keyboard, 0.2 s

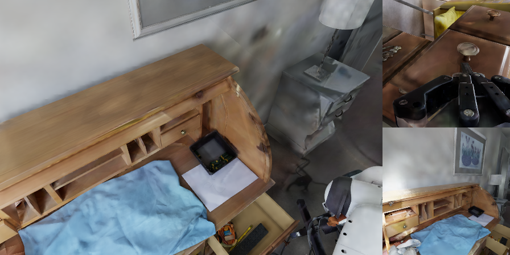R 435 1080 367, -88 43 -19, -37 -88 -30, 0. Camera 1171, 0 74 68, 100 0 0

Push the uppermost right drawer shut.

> a17 w21
